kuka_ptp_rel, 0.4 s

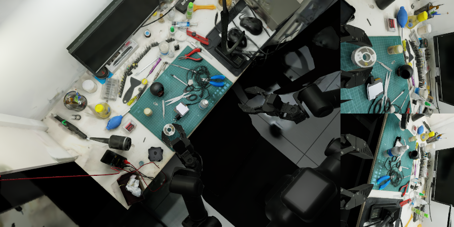R joints -150 -108 158 -152 -101 36 -49, 391 -222 135, 72 20 -66, 26 -96 0, 69. L joints -24 23 -16 -116 70 71 49, 557 113 64, 72 -15 -67, -21 -98 0, 55. Camera 513 160 1434, 7 -8 -99, -75 -66 0

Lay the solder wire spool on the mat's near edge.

R: GRIP(69.9)
L: PTP_REL {A1 4.89, A2 3.57, A3 -0.91, A4 -4.38, A5 0.87, A6 -3.60, A7 0.27}
L: GRIP(14.2)
